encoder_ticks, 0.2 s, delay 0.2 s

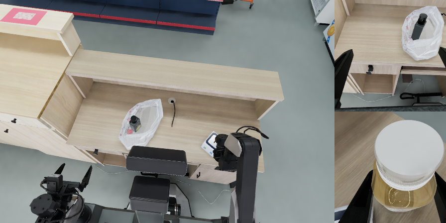R joints 10 126 -22 -74 -53 35, 359 -415 119, 54 -72 -44, -80 -60 -1, 60. L joints -1 1 -1 0 0 -1, 137 336 294, 96 -2 -26, -1 -100 5, 106. Camera 9 -28 1030, 50 2 -87, 7 -100 2
2160,3476,1796,1207,1440,2445,60,2041,2059,2038,2046,2048,2040,106

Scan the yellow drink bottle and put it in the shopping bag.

2159,3298,1814,1342,1466,2407,45,2041,2059,2038,2046,2048,2040,106
